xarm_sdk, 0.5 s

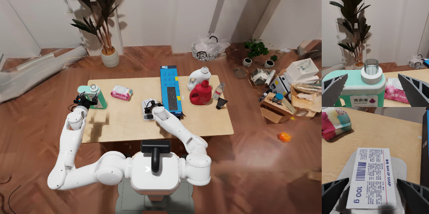R 561 48 56, 67 31 -68, 42 -91 0, 82. L 522 449 298, 97 -6 -24, -6 -100 0, 77. Camera -179 -6 1351, 50 -2 -87, 0 -100 2
right.set_servo_cartesian([560.8, 47.6, 55.6, 179.9, -47.1, 24.8])
right.set_gripper_position(838)
left.set_servo_cartesian([522.0, 449.1, 298.3, -179.5, -75.9, -4.1])
left.set_gripper_position(787)

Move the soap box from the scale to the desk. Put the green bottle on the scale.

right.set_servo_cartesian([535.6, 36.8, 94.0, 179.5, -47.1, 24.6])
right.set_gripper_position(849)
left.set_servo_cartesian([522.0, 449.1, 298.2, -179.7, -76.0, -3.9])
left.set_gripper_position(794)
